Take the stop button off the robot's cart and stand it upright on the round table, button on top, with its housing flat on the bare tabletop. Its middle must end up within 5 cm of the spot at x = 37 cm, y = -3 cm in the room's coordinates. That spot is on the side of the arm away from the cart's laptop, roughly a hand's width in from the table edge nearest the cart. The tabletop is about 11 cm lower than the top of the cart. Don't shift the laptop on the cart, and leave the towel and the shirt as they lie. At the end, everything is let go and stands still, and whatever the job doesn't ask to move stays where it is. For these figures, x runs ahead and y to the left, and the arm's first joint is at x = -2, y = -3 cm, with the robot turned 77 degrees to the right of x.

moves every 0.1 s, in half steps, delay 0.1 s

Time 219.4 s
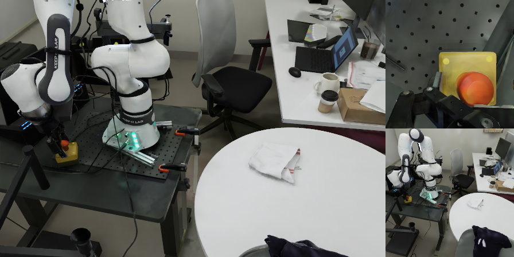C541 R384708457525597504523498403085e428552495

R482490506506496489500
R482494506504496488500
R486498505505494491500
R485500509506494492500
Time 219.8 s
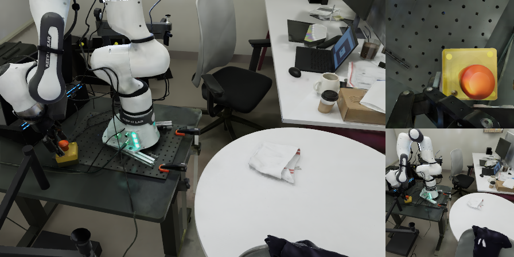C541 R382706457531595505523498403085e426552494

R485502513506492492500
R486502512505494497500
R487500510503494500500
R491500508e500498480
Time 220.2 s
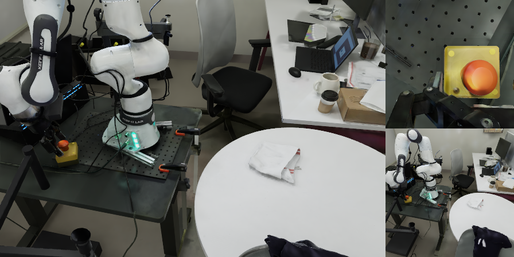C541 R381706458533594508524500403085e424553492

R493500509e502498484
R493500509
R493500509
R494500508
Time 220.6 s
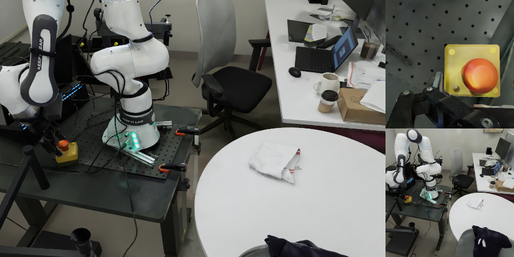C541 R381706458533594508525500403085e424552491

R496500505
hold
hold
hold
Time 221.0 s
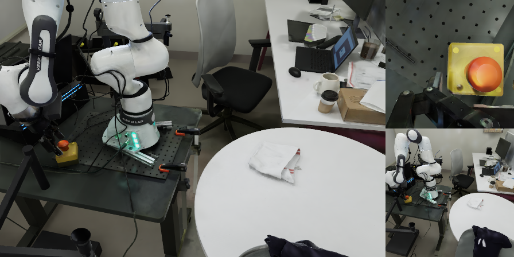C541 R380706459533594509526501404085e424552490

hold
hold
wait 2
R501506498
R504510498
